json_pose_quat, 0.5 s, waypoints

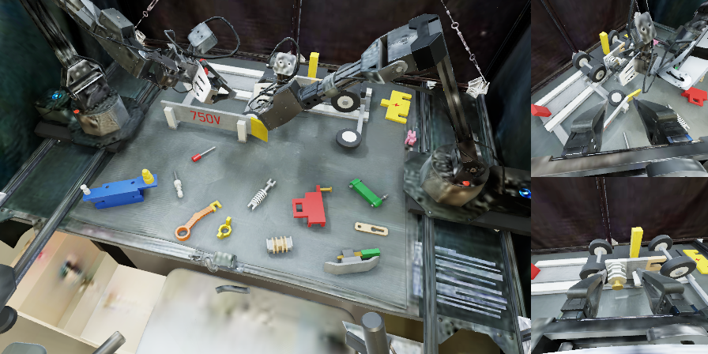R 186 -35 110, 96 -4 -27, -4 -100 -2, 58. L 49 96 181, 57 -59 -57, -72 -70 0, 46. Camera -563 -161 708, 57 15 -81, 25 -97 -1
{"right": {"position": [0.186, -0.035, 0.110], "rotation": [0.007, 0.798, -0.023, 0.602], "gripper": 0.058}, "left": {"position": [0.049, 0.096, 0.181], "rotation": [0.181, 0.817, -0.343, 0.427], "gripper": 0.046}}

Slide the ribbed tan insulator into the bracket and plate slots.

{"right": {"position": [0.145, -0.023, 0.126], "rotation": [-0.020, 0.798, -0.013, 0.602], "gripper": 0.059}, "left": {"rotation": [0.182, 0.816, -0.343, 0.428], "gripper": 0.045}}
